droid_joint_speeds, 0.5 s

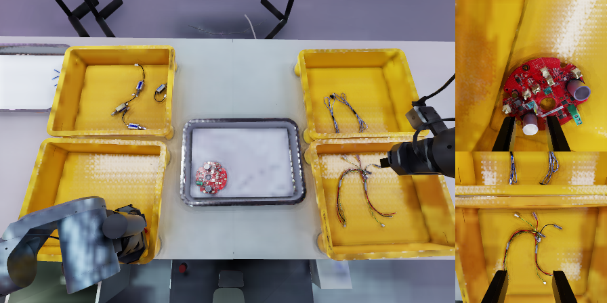R joints -7 -36 -22 -125 -42 108 -83, 244 -375 150, 10 1 -99, 3 -100 -1, 45. L joints -9 60 -51 -132 19 81 -87, 82 247 24, -4 9 -100, 95 32 0, 29. Camera 130 17 611, 29 -1 -96, 1 -100 1

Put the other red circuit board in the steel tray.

[0.00, 0.00, 0.00, 0.00, 0.00, 0.00, 0.00, 0.00, 0.00, 0.00, 0.00, 0.00, 0.00, 0.00, 0.00, 1.00]
